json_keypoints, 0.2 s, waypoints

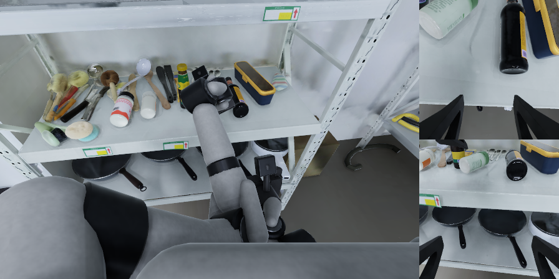R 411 -49 62, 95 23 -20, 24 -97 0, 89. L 613 28 126, 72 -20 -66, 17 -88 44, 50. Base. Camera 65 59 536, 70 0 -72, 0 -100 0
{"right": {"points": [296.8, -76.6, 86.6, 397.9, 4.3, 62.2, 423.9, -101.6, 62.4]}, "left": {"points": [526.7, 51.5, 205.9, 619.3, -3.0, 141.9, 607.7, 59.2, 110.9]}, "base": [0.0, 0.0, 0.000]}

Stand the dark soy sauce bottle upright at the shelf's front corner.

{"right": {"points": [296.8, -76.5, 86.8, 397.9, 4.3, 62.1, 423.9, -101.5, 62.3]}, "left": {"points": [526.6, 51.7, 205.8, 619.3, -2.6, 141.8, 607.6, 59.4, 110.9]}, "base": [9.4, -0.9, -0.001]}
